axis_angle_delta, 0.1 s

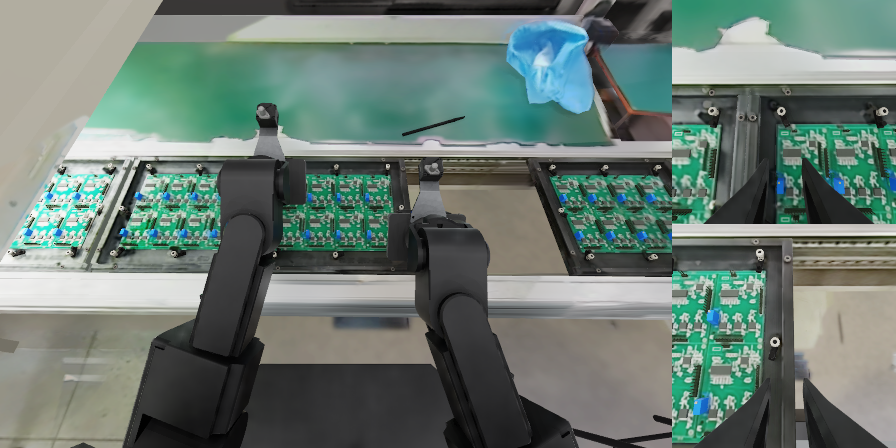R 464 -97 5, 65 -1 -76, -1 -100 0, 25. L 545 120 23, 64 0 -77, -1 -100 0, 25. Base. Camera 220 24 431, 50 0 -86, 0 -100 0

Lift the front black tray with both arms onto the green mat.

right position: 0.1 0.1 -0.6; gripper: 2.5
left position: 0.0 0.0 0.0; gripper: 2.4
